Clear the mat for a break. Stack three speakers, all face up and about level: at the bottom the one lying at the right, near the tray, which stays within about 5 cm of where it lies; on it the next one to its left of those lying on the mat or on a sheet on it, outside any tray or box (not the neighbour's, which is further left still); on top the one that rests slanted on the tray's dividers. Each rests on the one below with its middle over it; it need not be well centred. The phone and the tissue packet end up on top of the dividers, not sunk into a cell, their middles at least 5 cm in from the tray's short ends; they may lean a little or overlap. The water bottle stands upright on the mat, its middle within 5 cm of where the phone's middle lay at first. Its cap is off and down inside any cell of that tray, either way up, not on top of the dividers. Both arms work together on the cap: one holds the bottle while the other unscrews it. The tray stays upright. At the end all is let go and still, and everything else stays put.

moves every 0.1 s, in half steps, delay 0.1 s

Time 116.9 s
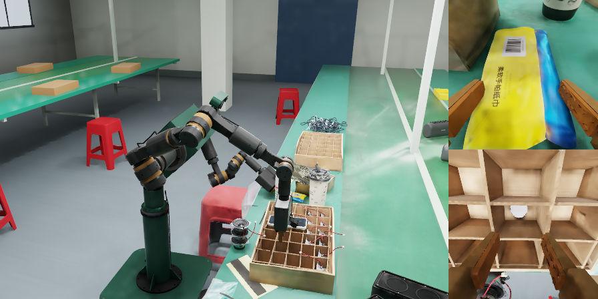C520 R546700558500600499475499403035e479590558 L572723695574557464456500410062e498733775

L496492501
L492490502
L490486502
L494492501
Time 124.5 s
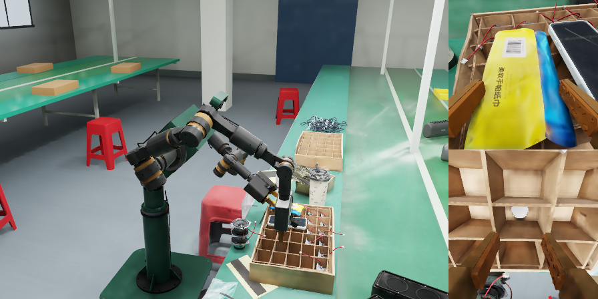C520 R547700559500600499475499403035e479590558 L554701624575557465458500409062e516683721

L500506500
L500506500
L500504500
hold
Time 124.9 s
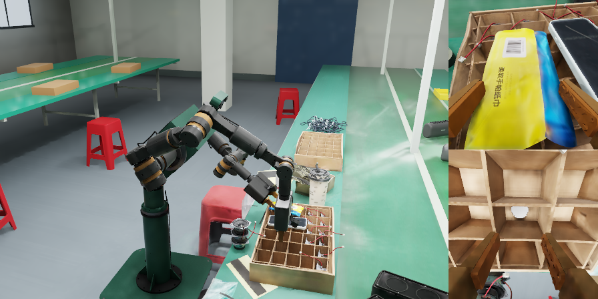C520 R547700559500600499475499403035e479590558 L554702624575557465458500409062e515684722

L500504500
L500506500
hold
L500502500500500500514
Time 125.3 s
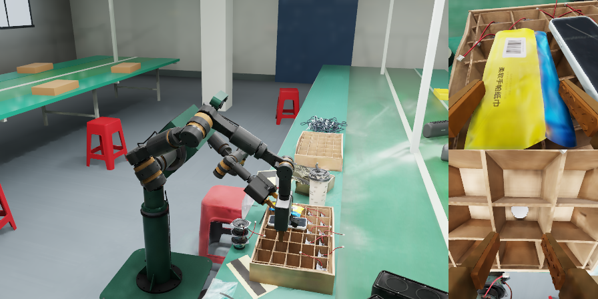C520 R547700559500600499475499403035e479590558 L554703624575557465458500409062e515684722

L500500500500500500511
L500500500500500500506
hold
hold
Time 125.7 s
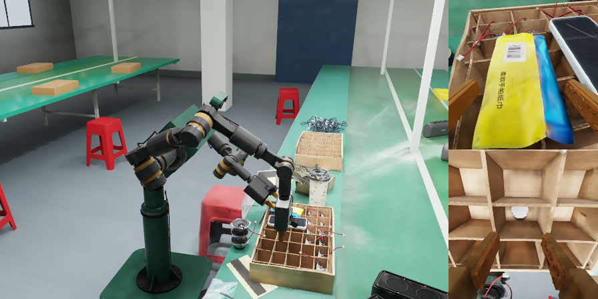C520 R547700559500600499475499403035e479590558 L554703624575557465458500409072e515684722

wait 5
L500490500
L500478500
L496472501
L494472501
